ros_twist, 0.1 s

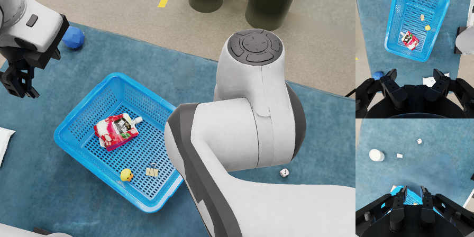R 364 -61 227, 2 -4 -100, -93 -38 -1, 31. L 333 329 332, 4 1 -100, -100 0 -4, 85. Camera 80 -39 892, 40 14 -91, 32 -95 0

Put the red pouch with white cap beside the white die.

right_twist: {linear: {x: 0.052, y: 0.240, z: -0.112}, angular: {x: -0.03, y: -0.04, z: 0.45}}
right_gripper: {position: 0.032}
left_twist: {linear: {x: 0.000, y: 0.086, z: 0.010}, angular: {x: 0.00, y: 0.00, z: 0.00}}
left_gripper: {position: 0.085}
